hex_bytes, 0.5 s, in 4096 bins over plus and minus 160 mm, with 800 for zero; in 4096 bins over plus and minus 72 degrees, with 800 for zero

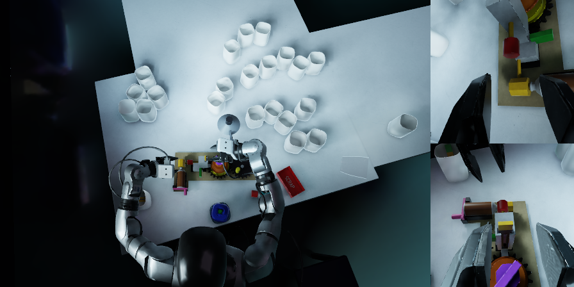R -14 953 292, -85 52 5, 6 -1 100, 37. L -159 1013 267, 70 63 33, 1 45 -89, 42. Camera 1150, 0 94 33, 100 0 0

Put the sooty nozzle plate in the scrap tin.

8067F780580D7FC7FD8D380080080080080080079D
